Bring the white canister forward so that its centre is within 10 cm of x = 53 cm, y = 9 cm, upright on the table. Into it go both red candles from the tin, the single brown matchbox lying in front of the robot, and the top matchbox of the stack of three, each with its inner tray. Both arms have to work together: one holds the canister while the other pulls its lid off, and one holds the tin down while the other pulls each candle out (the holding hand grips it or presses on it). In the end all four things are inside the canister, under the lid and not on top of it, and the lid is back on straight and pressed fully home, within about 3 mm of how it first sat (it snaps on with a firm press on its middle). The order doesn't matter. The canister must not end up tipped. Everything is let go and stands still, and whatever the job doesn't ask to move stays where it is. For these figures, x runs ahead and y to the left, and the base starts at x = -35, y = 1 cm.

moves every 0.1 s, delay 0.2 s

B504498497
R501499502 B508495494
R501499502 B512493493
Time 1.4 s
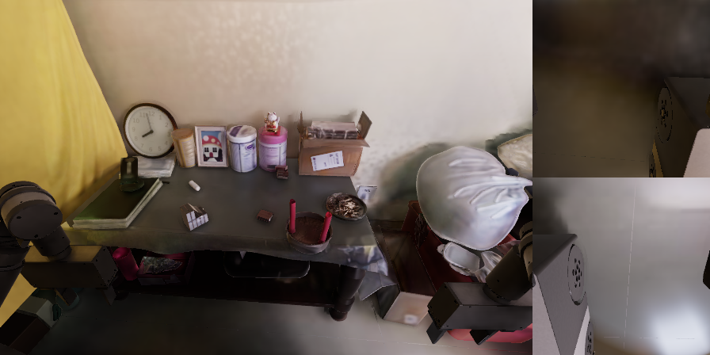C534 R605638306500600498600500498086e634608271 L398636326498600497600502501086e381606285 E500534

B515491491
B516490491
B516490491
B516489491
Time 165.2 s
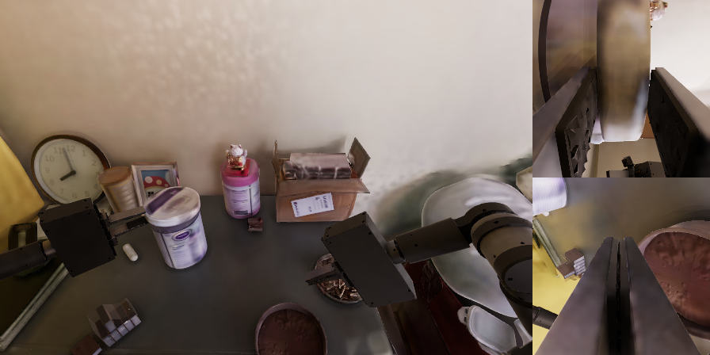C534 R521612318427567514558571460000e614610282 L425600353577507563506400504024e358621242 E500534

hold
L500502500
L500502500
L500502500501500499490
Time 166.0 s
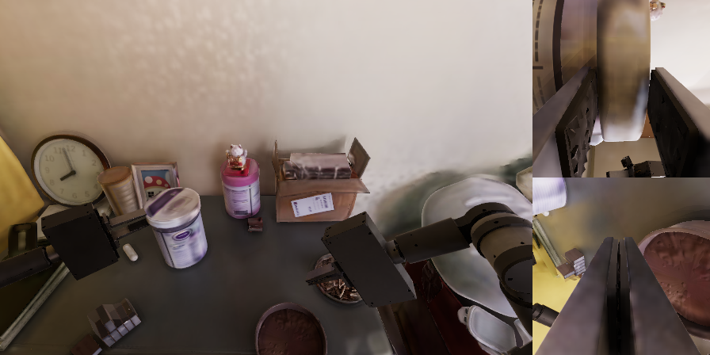C534 R521612318427567514558571460000e614610282 L425602353577503564503400501024e361623241 E500534

L500502501
L501502501501500499490
hold
hold
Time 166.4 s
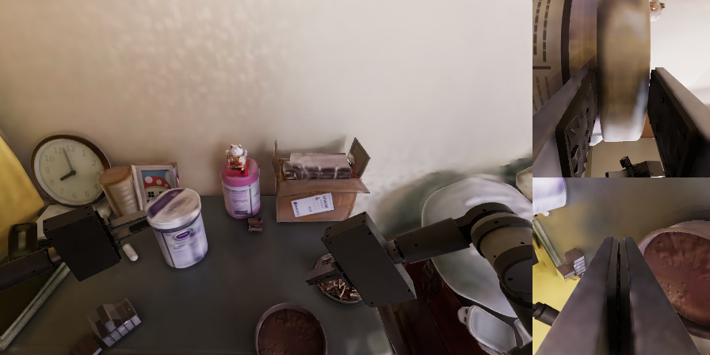C534 R521612318427567514558571460000e614610282 L425603354577501564501400500024e362624241 E500534

hold
hold
hold
L500500500500500500517
L500500500500500500517
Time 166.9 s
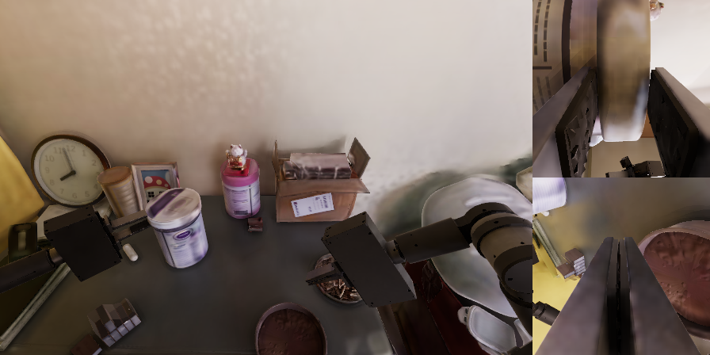C534 R521612318427567514558571460000e614610282 L425603354577500564501400500024e363624240 E500534

L500500500500500500509
hold
hold
hold
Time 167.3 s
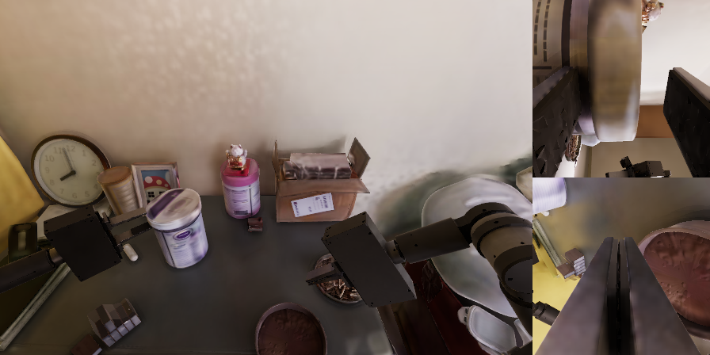C534 R521612318427567514558571460000e614610282 L425603354577500564501400500040e363624240 E500534

L495500496
L491500492
L494500495
L496495497499500501500
L496491497498500502500
L497488498498500503500
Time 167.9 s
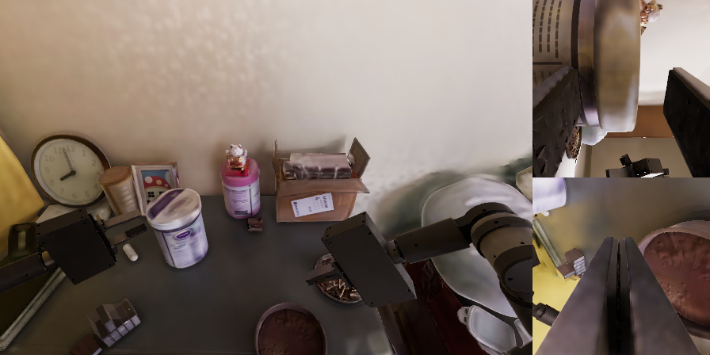C534 R521612318427567514558571460000e614610282 L422603352577501564501400500040e361624239 E500534

L499486499498500503500
L500486500498500504500
L500487501498500504500
L499486500498500504500
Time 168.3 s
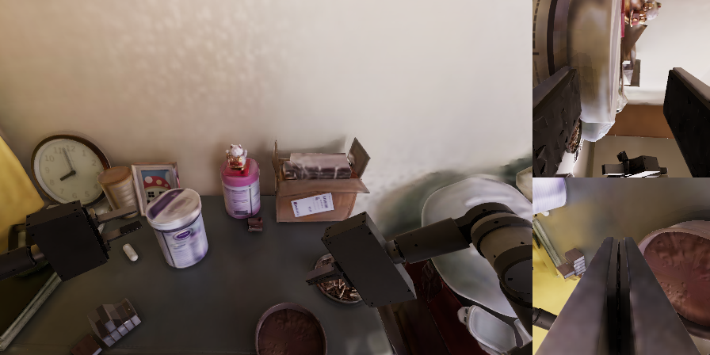C534 R521612318427567514558571460000e614610282 L422598350577506563504400505040e357620240 E500534

L499486500498500504500
L500486501498500504500
L502486502497500504500
L505489504497500504500
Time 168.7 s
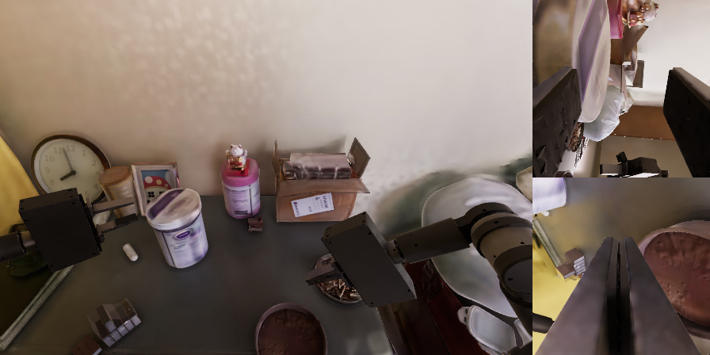C534 R521612318427567514558571460000e614610282 L422592351577512563509401508040e352615244 E500534

L507492507497500505500
L509496508497500504500
L510498509498500504500
L511500509498500504500
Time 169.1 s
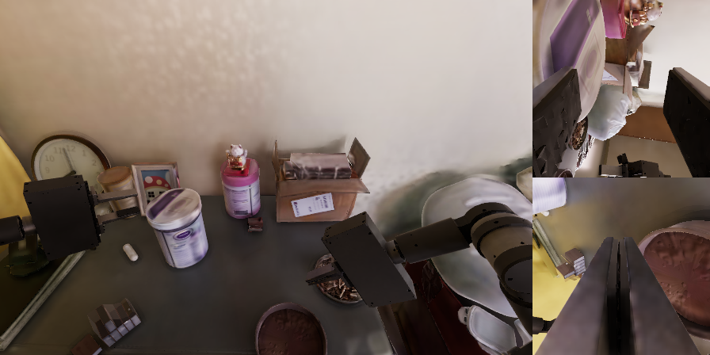C534 R521612318427567514558571460000e614610282 L424588353576520562515402513040e349609250 E500534

L511500509498500503500
L506500505
L506500505498500502500
L509501508497500503500
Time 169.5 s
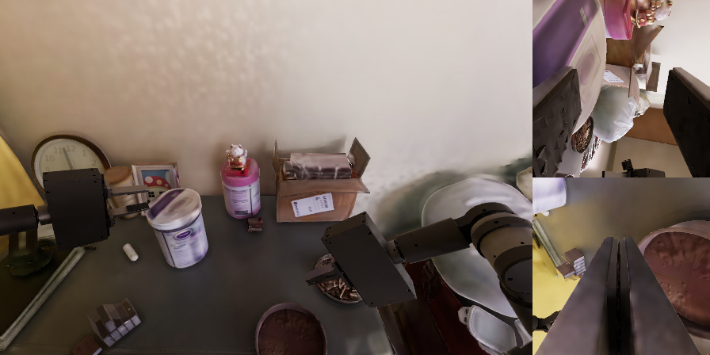C534 R521612318427567514558571460000e614610282 L429588356575525561520403516040e350607257 E500534

L506499505
L507500505499500502500
L510501508498500503500
L506500505
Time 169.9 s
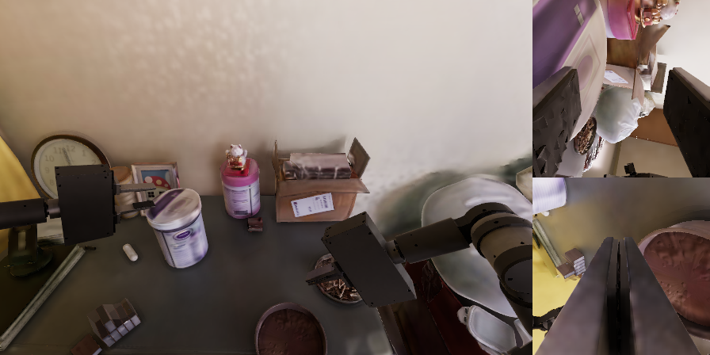C534 R521612318427567514558571460000e614610282 L431589358574529560523404519040e351605262 E500534

L506499505499500502500
L509500507498500503500
L511500509498500503500
L511501509497500503500
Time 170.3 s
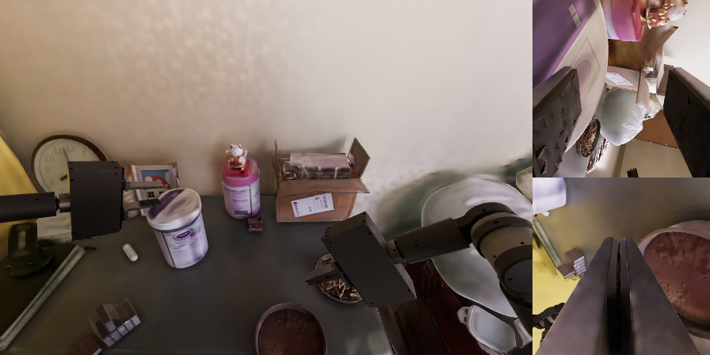C534 R521612318427567514558571460000e614610282 L435589361573534560526406521040e353603266 E500534

L507500505
L506501505499500502500
L508503507498500502500
L506506505
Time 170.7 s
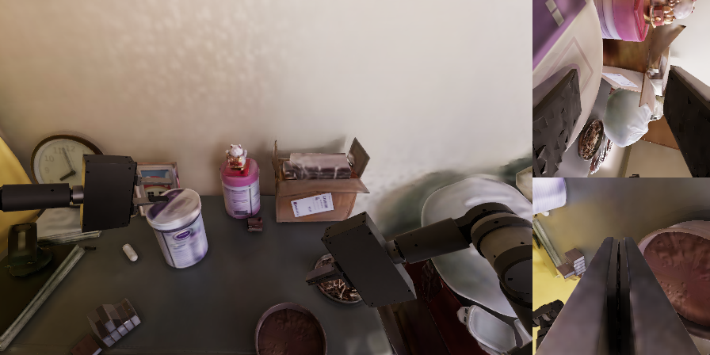C534 R521612318427567514558571460000e614610282 L438589364572538558530408524040e356600272 E500534

L503509502
L501509500
L500508500
L500507500
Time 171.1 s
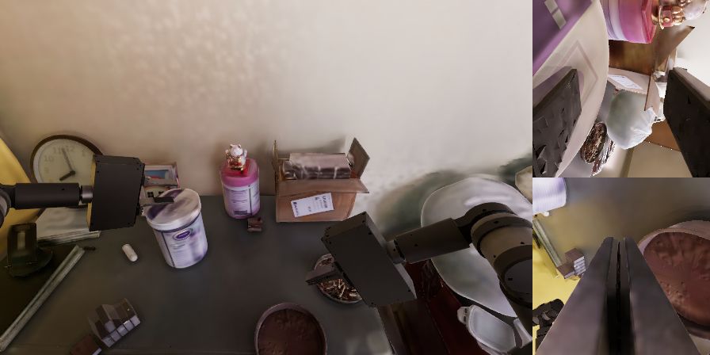C534 R521612318427567514558571460000e614610282 L440592365571540558531408526040e357600274 E500534

L500506500
L500506500
L500506500
L500506500
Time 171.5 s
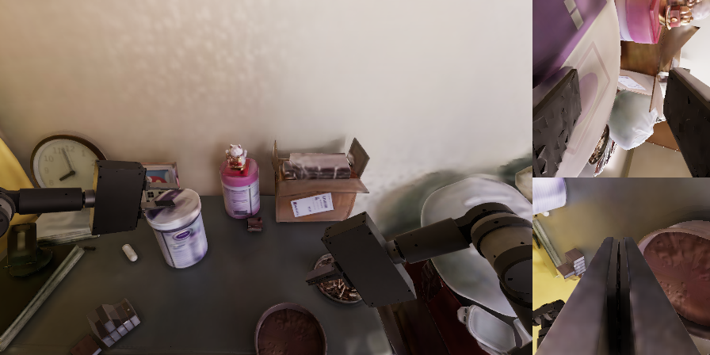C534 R521612318427567514558571460000e614610282 L440594366571540558531408525040e358602272 E500534

L500507500
L500505500
L499503500
L499501500
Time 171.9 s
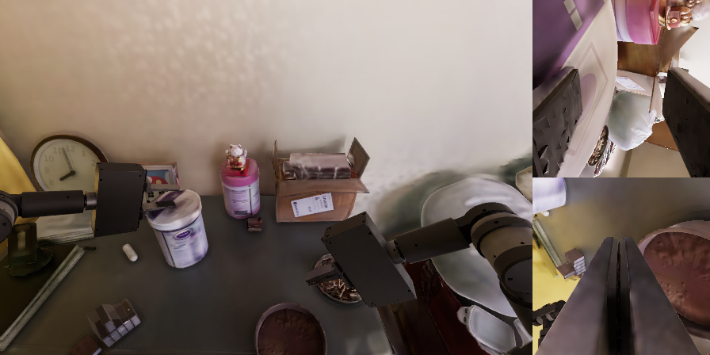C534 R521612318427567514558571460000e614610282 L440596366571539558530408525039e358603272 E500534

hold
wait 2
L500497500
L500493500
L500489499
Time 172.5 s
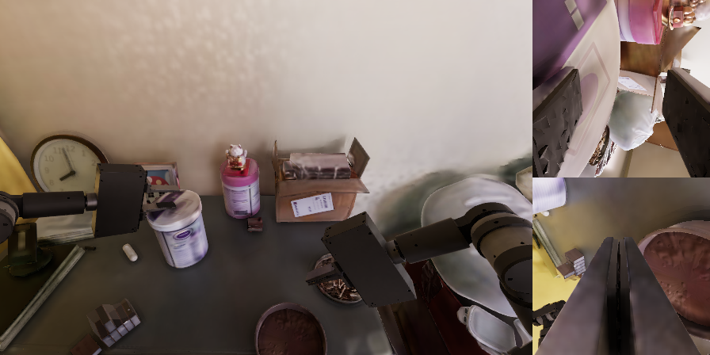C534 R521612318427567514558571460000e614610282 L440596366571539558530408525039e358603272 E500534

L499486499
L497485498
L496486497
L495486496
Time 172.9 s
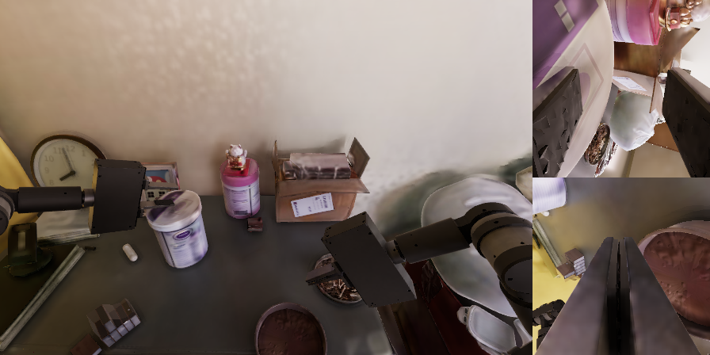C534 R521612318427567514558571460000e614610282 L440593365571541558532409526039e357601273 E500534

L495486496
L497492498
L500497500
hold
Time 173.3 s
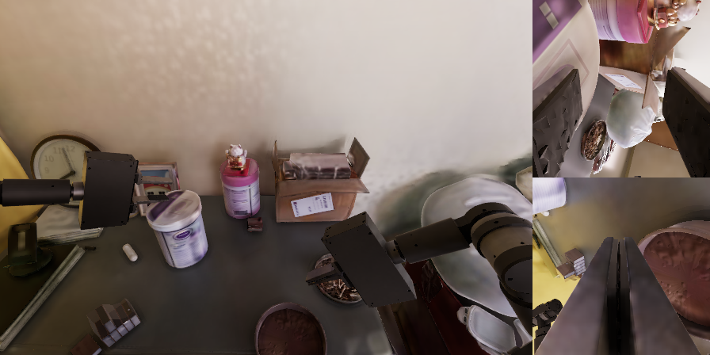C534 R521612318427567514558571460000e614610282 L438588364571541558531409526039e356599274 E500534

hold
L500498499e501501500
L499495496502501500500e504505500
L497491492503502500500e508512499
L494489488504503499500e512518498
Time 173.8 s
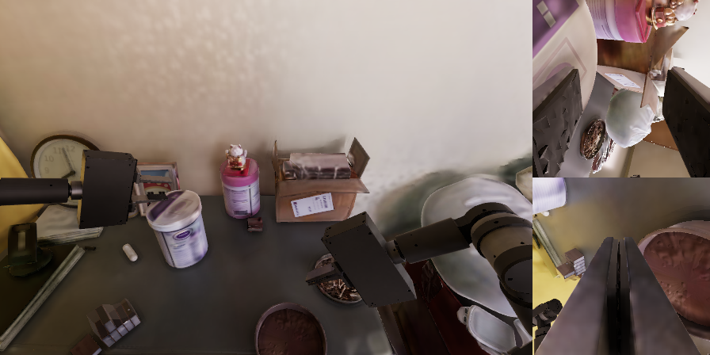C534 R521612318427567514558571460000e614610282 L438587363571540558531408525039e357600274 E500534

L490489485505503498500e516523496
L484493484505502497500e519526494
L478498483504501497500e522528492
L474505482503500496500e525529490
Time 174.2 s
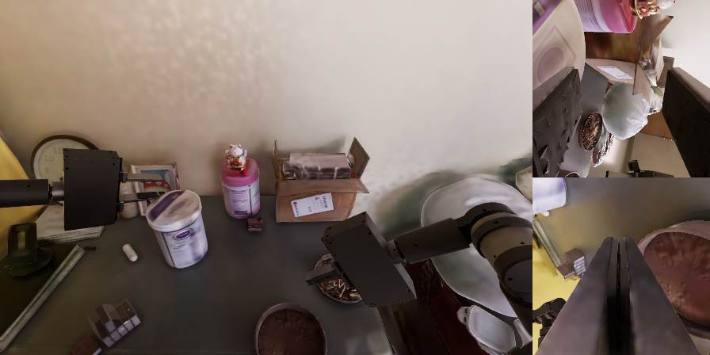C534 R521612318427567514558571460000e614610282 L434583358574535557531406518039e362607273 E500534

L471512482502500496500e526529487
L470519481501499496500e527527486
L471524481500498496500e527524485
L474527481498497496500e524521485
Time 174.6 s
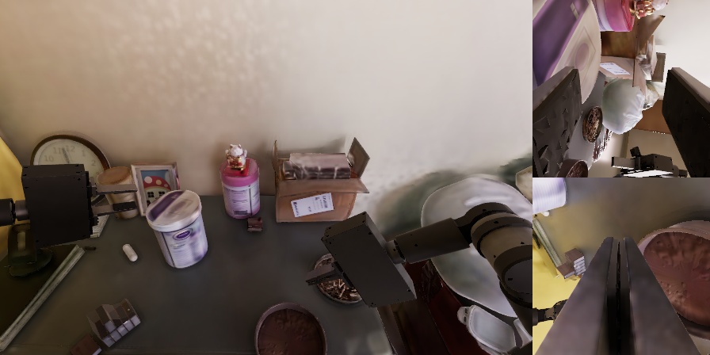C534 R521612318427567514558571460000e614610282 L423585350576528559526404513039e372619268 E500534

L479525483498497497500e520516486
L485521486498498498500e516512490
L492514491e510507494
L497505497e504503497
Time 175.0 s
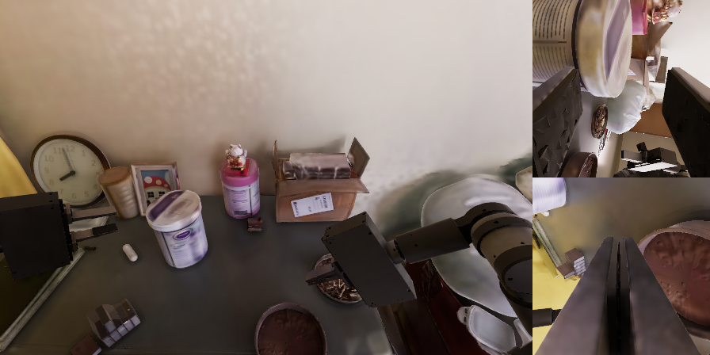C534 R521612318427567514558571460000e614610282 L413595343575526561521403515039e381627263 E500534

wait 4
B495500500
B490500500
B485500500
B482500500
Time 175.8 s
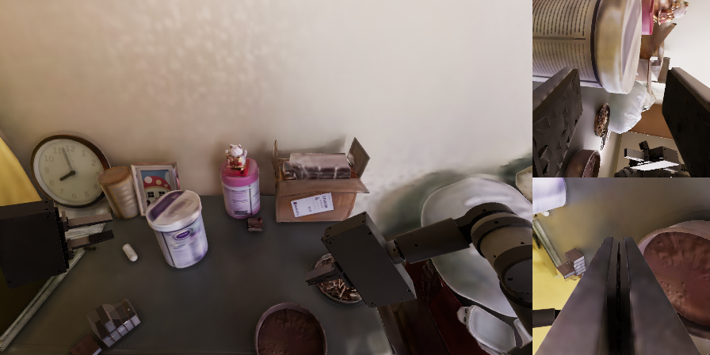C534 R521612318427567514558571460000e614610282 L411598341575526561520403516039e383628261 E500534

B481500500
B481501500
B481501500
B481501500
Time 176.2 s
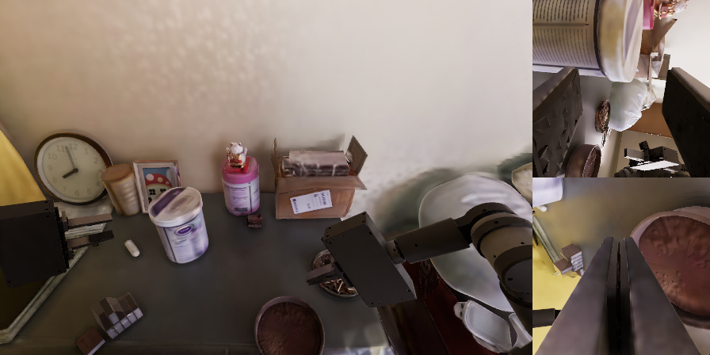C534 R525609318427567514558571460000e618608283 L415595342575526561520403516039e387625261 E500534

B481501500
B481501500
B481501500
B481501500
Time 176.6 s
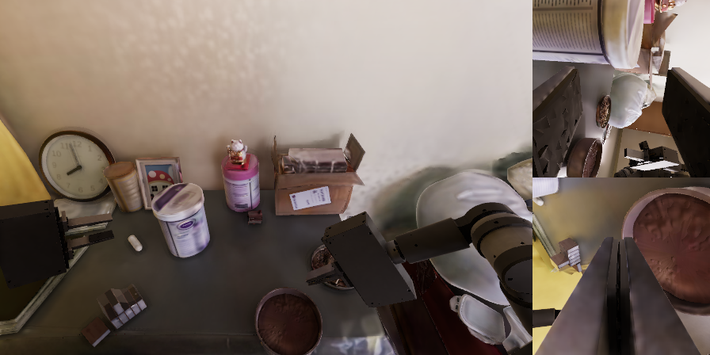C534 R522609319427567515557571460000e615608282 L413595344576526560520403516039e384626264 E500534

B481501500
B481501500
B481501500
B481501500
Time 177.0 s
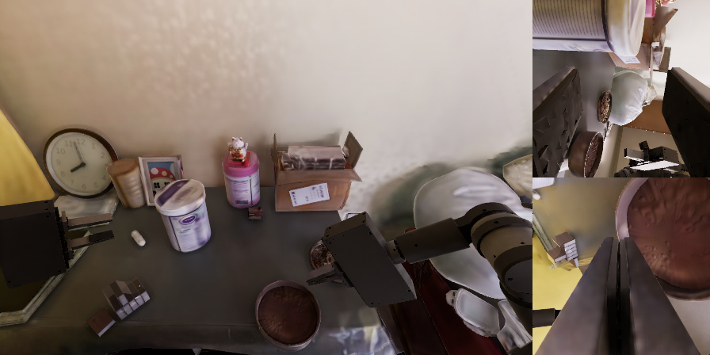C534 R527610321427567514558571460000e620609285 L417596344575526561520403516039e389626264 E500534

B481501500
B480501500
B480501500
B480501500
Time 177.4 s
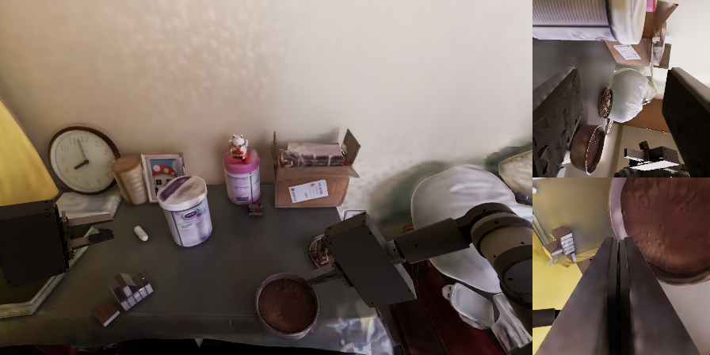C534 R520609319427567515558571460000e613607283 L411595343575526561520403516039e382625263 E500534

B481501500
B481501500
B481501500
B481501500
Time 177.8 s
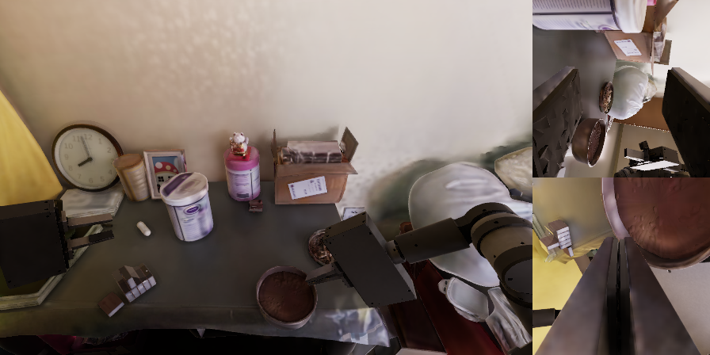C534 R521607318427567515557571460000e614605282 L411593342575526560520403516039e382623262 E500534

B481501500
B481500500
B481500500
B481500500
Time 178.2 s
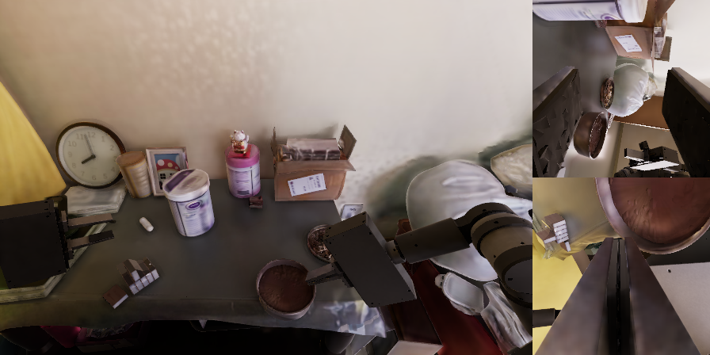C535 R521612319427567514558571460000e614611283 L411598342575526561520403516039e383629262 E500534

B481501500
B481501500
B481501500
B481501500
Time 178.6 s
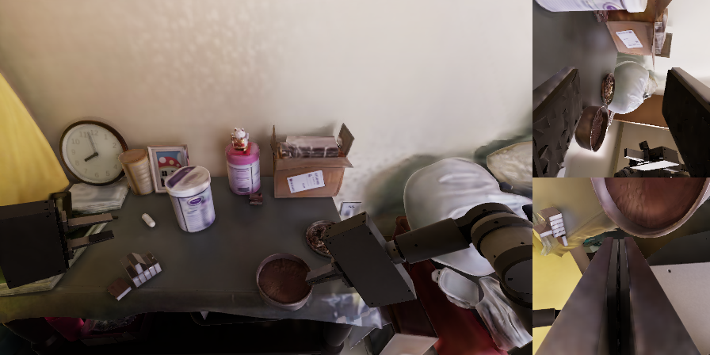C534 R522611318427567515557571460000e615610282 L412597343575526560520403516039e384628263 E500534

B481501500
B481501500
B481501500
B481501500
